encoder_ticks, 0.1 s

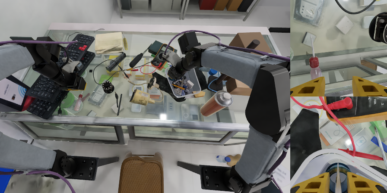R joints 22 125 91 -34 -10 -30, 455 -102 47, 30 30 -91, 80 -60 7, 16. L joints 9 101 71 -58 12 10, 322 329 86, 7 -19 -98, -2 -98 19, 28. Camera 67 4 585, 42 4 -91, 6 -100 -2
2294,3465,3086,1665,1936,1704,16,2153,3199,2861,1385,2181,2162,28

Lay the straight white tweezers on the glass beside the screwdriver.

2296,3470,3092,1666,1943,1706,16,2153,3199,2861,1385,2181,2162,27
